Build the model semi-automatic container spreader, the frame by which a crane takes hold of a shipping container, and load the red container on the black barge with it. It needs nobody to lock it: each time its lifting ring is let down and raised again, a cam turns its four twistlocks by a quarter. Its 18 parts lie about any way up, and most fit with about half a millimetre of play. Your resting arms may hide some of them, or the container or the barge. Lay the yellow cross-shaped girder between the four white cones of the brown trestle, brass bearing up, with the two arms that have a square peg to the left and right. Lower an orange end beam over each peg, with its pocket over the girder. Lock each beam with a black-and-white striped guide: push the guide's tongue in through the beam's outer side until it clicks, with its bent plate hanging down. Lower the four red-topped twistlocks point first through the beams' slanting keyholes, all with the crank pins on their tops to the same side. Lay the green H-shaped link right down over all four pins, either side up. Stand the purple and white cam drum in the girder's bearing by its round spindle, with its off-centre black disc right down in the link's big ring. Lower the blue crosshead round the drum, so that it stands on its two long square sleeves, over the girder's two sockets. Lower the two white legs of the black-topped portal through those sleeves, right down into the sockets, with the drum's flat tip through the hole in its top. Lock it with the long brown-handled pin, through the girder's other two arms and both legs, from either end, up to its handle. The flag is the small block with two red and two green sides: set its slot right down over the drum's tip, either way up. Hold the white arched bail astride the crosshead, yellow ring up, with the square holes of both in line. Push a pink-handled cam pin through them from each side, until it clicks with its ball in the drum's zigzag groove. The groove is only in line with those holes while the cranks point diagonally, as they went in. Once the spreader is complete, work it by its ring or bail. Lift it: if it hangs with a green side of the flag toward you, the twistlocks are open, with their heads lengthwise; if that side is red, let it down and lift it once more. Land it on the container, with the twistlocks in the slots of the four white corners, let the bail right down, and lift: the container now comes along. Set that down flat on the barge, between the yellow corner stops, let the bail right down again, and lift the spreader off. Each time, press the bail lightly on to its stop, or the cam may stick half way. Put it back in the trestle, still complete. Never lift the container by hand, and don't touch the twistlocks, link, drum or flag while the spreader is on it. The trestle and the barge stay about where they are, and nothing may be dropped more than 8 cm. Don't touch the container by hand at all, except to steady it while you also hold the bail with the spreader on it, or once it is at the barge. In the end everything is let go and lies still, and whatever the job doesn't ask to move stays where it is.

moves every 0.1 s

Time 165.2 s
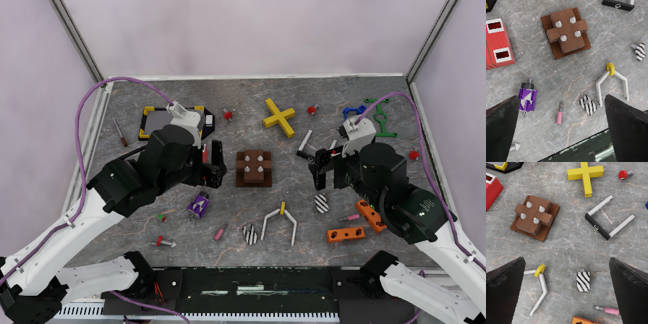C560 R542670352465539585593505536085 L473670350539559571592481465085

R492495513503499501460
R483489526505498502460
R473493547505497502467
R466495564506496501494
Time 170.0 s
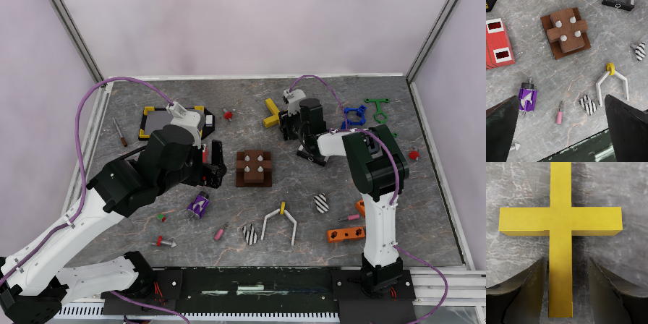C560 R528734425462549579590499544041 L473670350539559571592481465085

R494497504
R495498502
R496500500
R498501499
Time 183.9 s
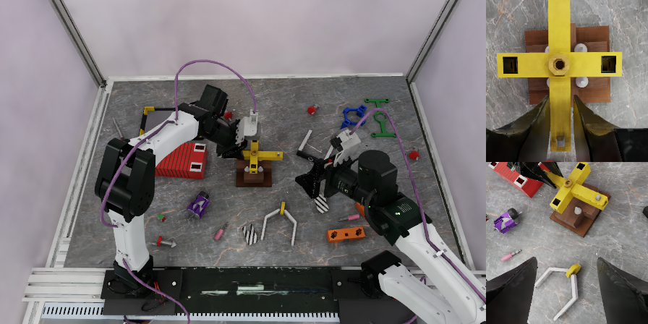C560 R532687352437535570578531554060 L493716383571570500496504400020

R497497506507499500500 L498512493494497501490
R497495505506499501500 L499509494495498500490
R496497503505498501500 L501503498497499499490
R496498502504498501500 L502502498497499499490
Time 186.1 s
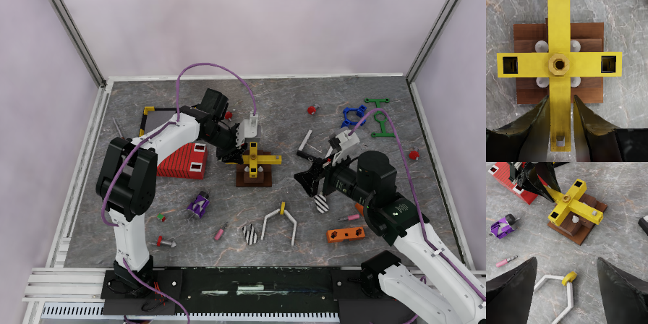C560 R531686354437530571578528557060 L493719381571571498498499400020

L500501507
L500501506
L499500504
L499501503
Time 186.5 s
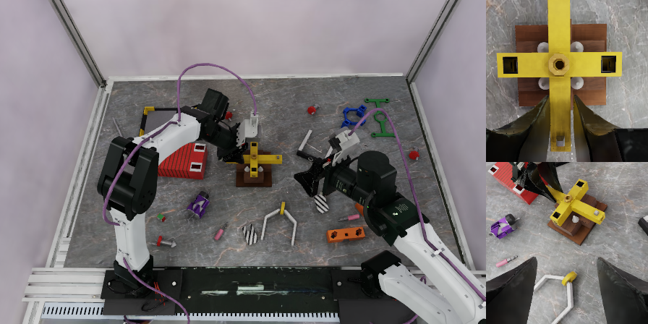C560 R531686354437530571578528557060 L493719382571570498498499400020

L498501502
L498502502
L498502501
L497502500
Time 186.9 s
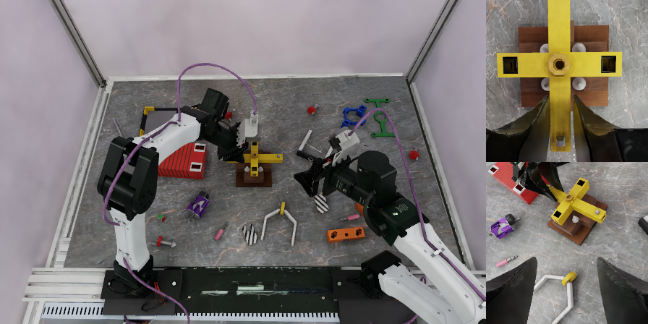C560 R531686354437531571578528557060 L493719383572570499498500400020

L497502500
L497502500
L497502500
L497502500
L497502499
L497502499
L497502499
L498502499
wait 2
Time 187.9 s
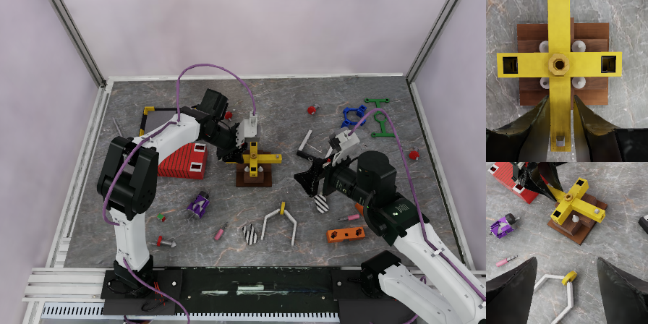C560 R531686354437531571578528557060 L493720382571570499499500400020

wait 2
L502500501
L504500502502500499490
L504503503
L504507502
L503506501
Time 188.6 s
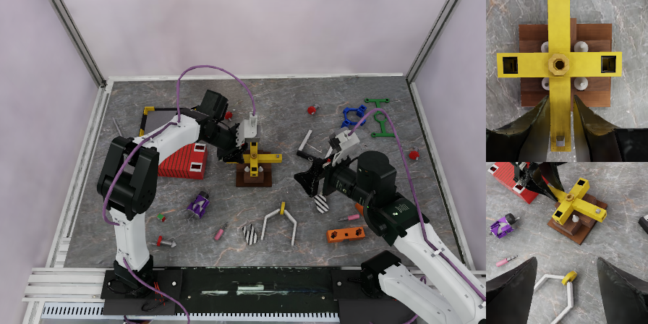C560 R531686354437531571578528557060 L493721383572569500499501400020

L503507500
L503508500
L502508500
L501509498
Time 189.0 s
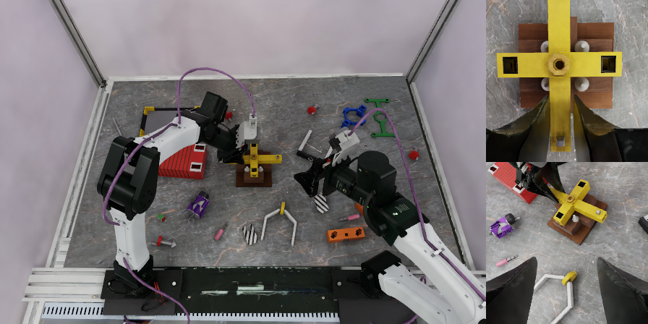C560 R531686354437531571578528557060 L493722383572569500499501400020

L501510497498501501490
L501509496
L501507498
L501504498
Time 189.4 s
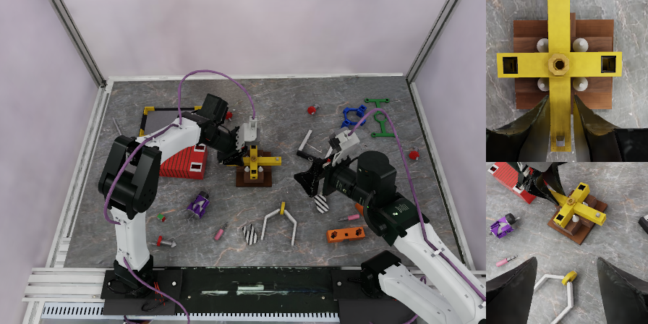C560 R531686354437531571578528557060 L493724383572570500499500400020

L501503498
L502503498
L501503498
L501503498
L501502498
L501501498
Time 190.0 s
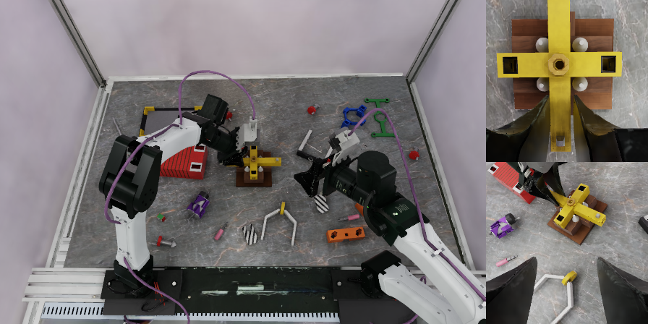C560 R531686354437531571578528557060 L493725382572570499499500400020

L502500499
L501500499
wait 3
R505513495498497492500 L500500500500500500532
R509526490496495483500 L500500500500500500532
R515541485495489473500 L498501497499500501528
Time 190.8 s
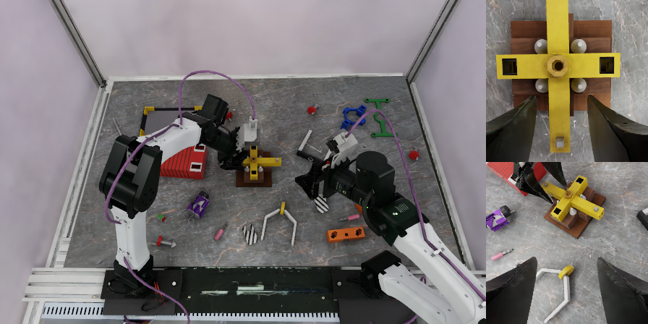C560 R532690353438537569578524558060 L493725382572569498499499400050

R519550482495485465500 L496503494497500502500
R524551479496479460500 L490499493497500503500
R527549476496474459500 L484495492496501503500
R529543473496470459500 L476487491496501503500
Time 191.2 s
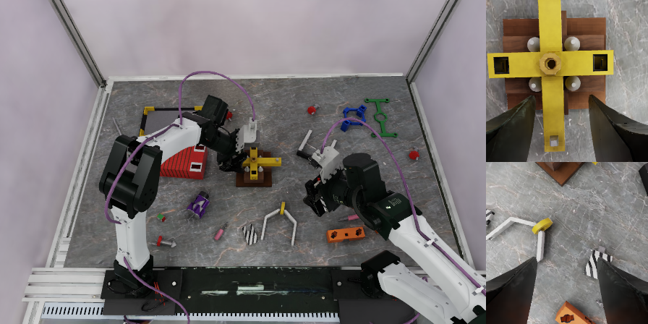C560 R539707346445564554571502570060 L492725380571570495497496400051

R530537471495467461500 L468477492496500503500
R531530469494463465500 L456457499499494503508
R531526467493461467500 L450437503502490502508
R532522464490459470500 L459420502509477499506
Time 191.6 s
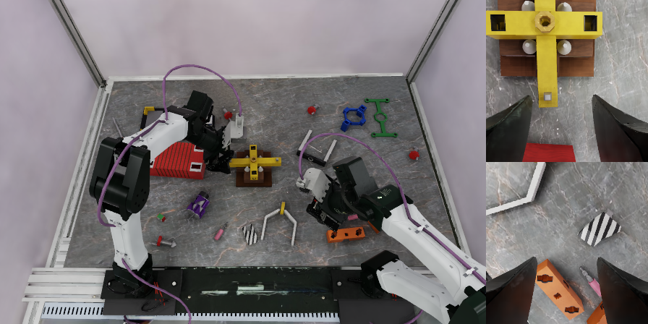C560 R547719337457585531543490590060 L481718379570571496503492400059

R531518462488458473500 L470414499514466497500
R529512465487460477500 L479426483511459493500
R526508466487461481500 L481441476507453490500
R518503477491469487500 L483457475503453484500
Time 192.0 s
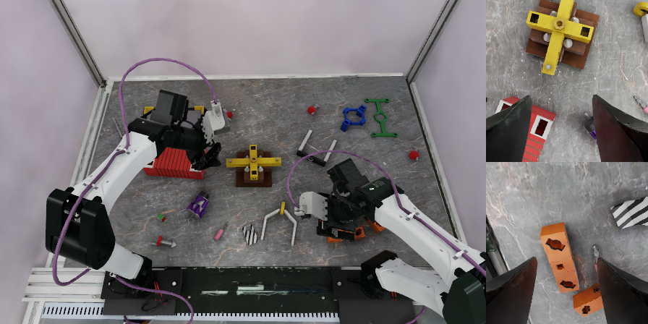C560 R554724328470595506508496600060 L475696371573564527533502406059

R511499487494476492500 L483466477501452480500
R506496494497485496500 L483469481501454474500
R503494498499491498500 L484468483502456470500
R502494498499495498500 L485471487502461469500
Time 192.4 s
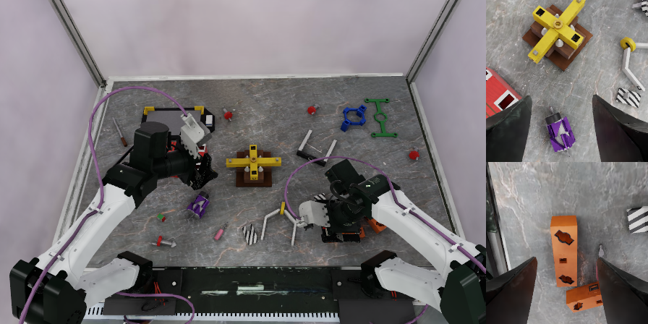C560 R556725327473596499493499600060 L471690358570549552563490423059

R502494498499497499500 L486474490502466469500
R502494497 L487484495501473475500
R502495497 L488495496499479482500
R502495497 L491497502500485489500
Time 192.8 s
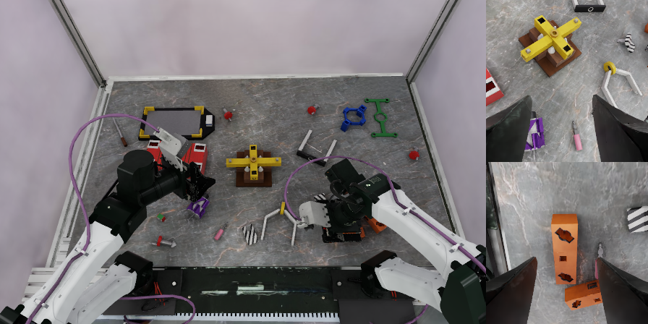C560 R556724327474597499491499600060 L469687352569535564573474436059

R501497498 L492496507500488494500
R501499498 L493493511502490496500
L493493512503491497500
L494493512504492498500
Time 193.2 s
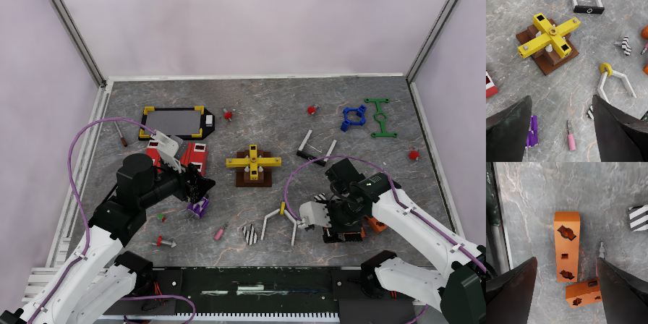C560 R556723326475597497490500600060 L469688351568534565573470439059

L494493511504492498500
L494494510503493499500
L495496507502494499500
L496498505502496500500
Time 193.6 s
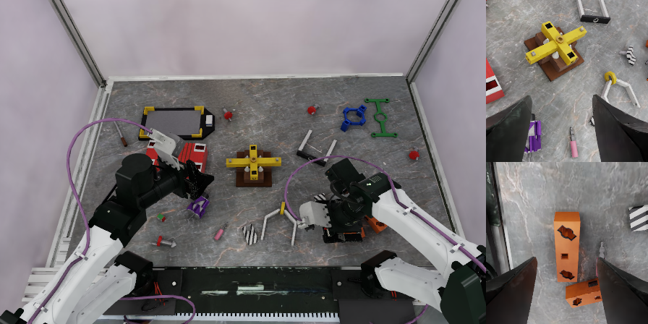C560 R556723326475597497490500600060 L468686354564531570577471443059

L498499502
hold
hold
hold
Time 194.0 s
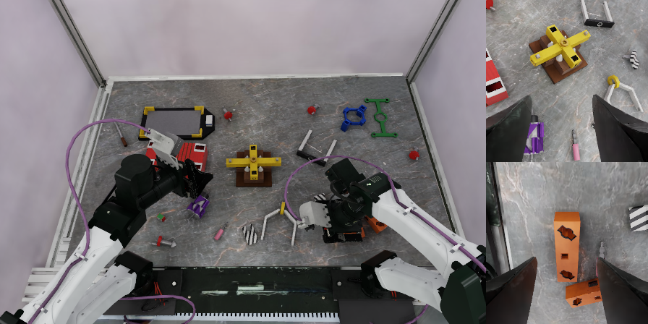C560 R556723326475597497490500600060 L467686355563530572578471444059

hold
L501501498
hold
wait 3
R492510506503501502500
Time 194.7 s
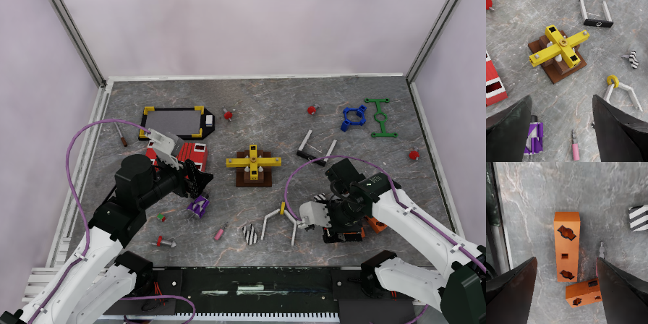C560 R556723326474597498490500600060 L468686354563530571578471444059

R486517511505501503500
R484521513506502504500
R486524509504502503500
R489523506502502502500
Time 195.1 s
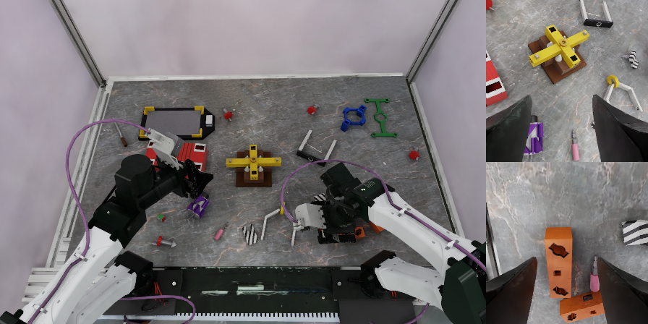C560 R553728328472596501490496599060 L468686354563530571578472444059

R492520504
R494518502500501500500
R495515501
R496514499
